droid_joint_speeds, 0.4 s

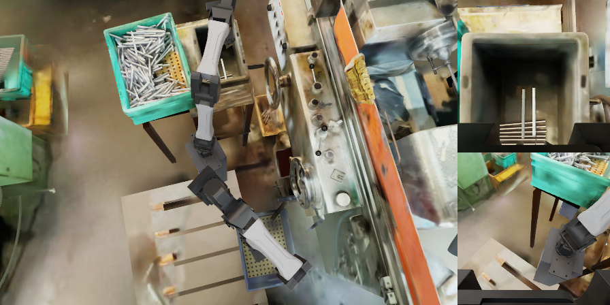R joints -74 52 63 -51 0 -3, -68 28 221, -22 73 -65, 95 32 4, 44. L joints -132 111 119 -78 -9 -23, 256 511 195, 11 35 -93, 96 -30 0, 25. Camera -75 -144 1292, 12 22 -97, 88 -48 0

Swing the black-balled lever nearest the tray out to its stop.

[-0.61, 0.08, -0.02, 0.15, -0.13, -0.16, 0.41, 0.00, 0.00, -0.01, 0.00, -0.01, 0.00, 0.66]
